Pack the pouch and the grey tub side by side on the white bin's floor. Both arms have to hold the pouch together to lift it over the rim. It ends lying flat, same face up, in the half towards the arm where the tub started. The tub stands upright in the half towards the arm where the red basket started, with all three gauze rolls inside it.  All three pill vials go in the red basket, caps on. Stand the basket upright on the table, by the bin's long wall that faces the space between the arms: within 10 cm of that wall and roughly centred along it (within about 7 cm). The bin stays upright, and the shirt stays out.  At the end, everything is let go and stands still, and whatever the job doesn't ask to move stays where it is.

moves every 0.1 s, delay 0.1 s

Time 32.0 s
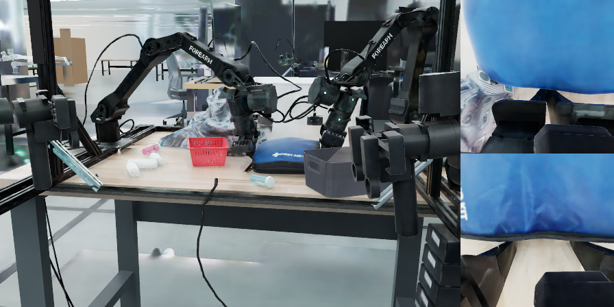C513 R563572557468595504519502598080 L516572567525592531482536408000

R493499501 L511499499
R489499502 L513498497
R489498501 L511498498
R490497501 L509498499
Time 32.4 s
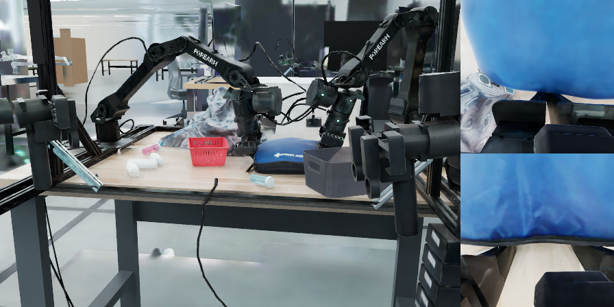C513 R563574558472596504518501598080 L517572567521592533481536409000

R492491496 L509494495499500497500
R494487491 L509489490498500496500
R495476486500500503500 L509477486494502492500
R495465484499500504500 L508467485491503489500
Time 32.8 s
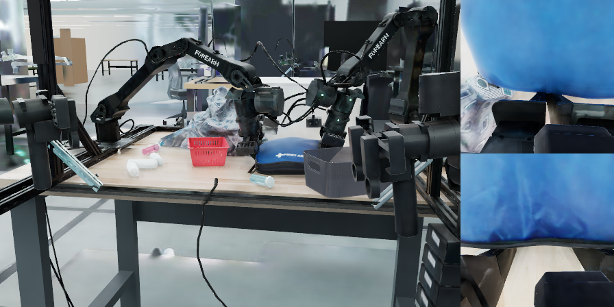C513 R563572556474596504518501598080 L518572564522593531480535408000

R497455490499500504500 L510455491490503487500
R499448497500500504500 L511447497491503487500
R500441503500500504500 L512440503491503487500
R502439505501500504500 L512436505490503486500
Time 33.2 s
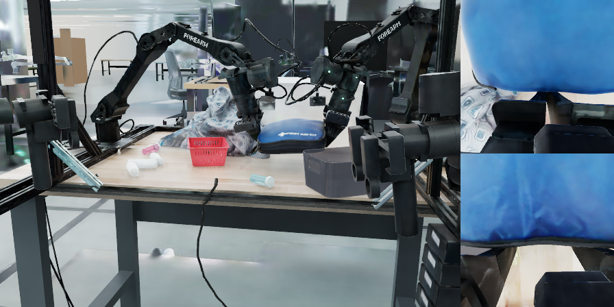C513 R564556553473596504517501598080 L520556561535592518480526406000

R503437507501500504500 L512434507491502486500
R504435508500500504500 L514432508492501486500
R506438514500500504500 L515434514493501487500
R507441519501500504500 L516436518494501488500
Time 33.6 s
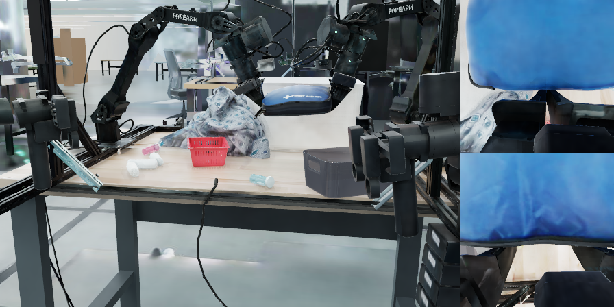C513 R567532555471596503517502599080 L523532563548587507481518404000

R509452534501500503500 L518446533495500489500
R511462545501500503500 L519456545496500489500
R511476555502500503500 L520472555497500490500
R510487559503500502500 L520483558498501491500
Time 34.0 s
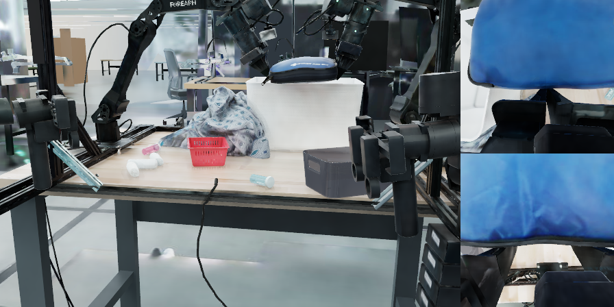C513 R573515570469595503517502598080 L529515578558581501482514403000

R510494561503499502500 L519491560499500493500
R510496560502499502500 L518493559499501493500
R510497560 L518494558500501493500
R509498560501498502500 L517495559500501493500
